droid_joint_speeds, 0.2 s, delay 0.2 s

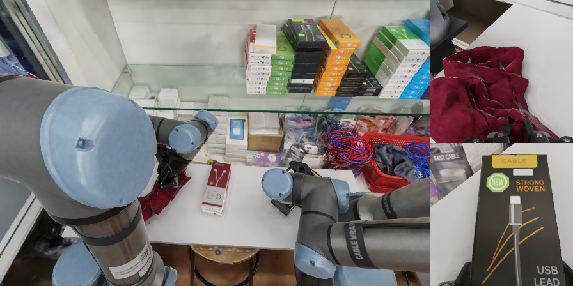R joints -19 -70 -158 -57 62 121, 294 -251 23, 36 -38 -85, -72 -69 0, 88. L joints -104 -101 -125 -77 118 -144, 295 224 57, -35 57 -74, 85 52 0, 17. Camera -119 -6 773, 66 4 -75, 4 -100 -2

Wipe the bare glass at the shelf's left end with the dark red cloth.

[0.00, 0.00, 0.00, 0.00, 0.00, 0.00, 0.00, 0.00, 0.01, -0.01, 0.02, 0.00, 0.00, 0.93]
